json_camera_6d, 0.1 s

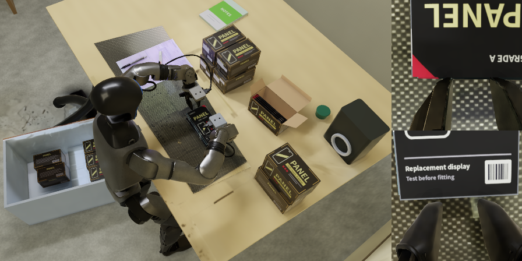R 90 38 1368, -20 16 97, 89 -39 25, 27. L -3 -100 1451, 21 79 57, -86 42 -28, 27. Camera 1239, 1 -51 -86
{"right": {"position": [0.090, 0.038, 1.368], "rotation": [-0.418, -0.906, 0.066, 0.885, -0.390, 0.253], "gripper": 0.027}, "left": {"position": [-0.003, -0.100, 1.451], "rotation": [0.462, 0.437, -0.771, -0.863, 0.423, -0.277], "gripper": 0.027}}

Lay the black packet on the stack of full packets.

{"right": {"position": [0.087, 0.037, 1.368], "rotation": [-0.438, -0.897, 0.052, 0.872, -0.411, 0.267], "gripper": 0.026}, "left": {"position": [-0.005, -0.103, 1.454], "rotation": [0.463, 0.435, -0.773, -0.862, 0.425, -0.277], "gripper": 0.026}}
